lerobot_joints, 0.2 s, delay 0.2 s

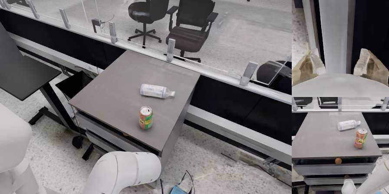R joints -11 37 63 142 -105 56 44, 408 -88 -364, 58 2 -82, 82 0 58, 84. Camera 127 -383 735, 57 33 -75, 50 -87 0
{"j1.pos": -10.6, "j2.pos": 37.2, "j3.pos": 62.8, "j4.pos": 141.8, "j5.pos": -105.5, "j6.pos": 56.5, "j7.pos": 43.6, "grip.pos": 47}

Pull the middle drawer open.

{"j1.pos": -8.9, "j2.pos": 42.7, "j3.pos": 57.8, "j4.pos": 137.3, "j5.pos": -110.0, "j6.pos": 57.3, "j7.pos": 41.6, "grip.pos": 42}
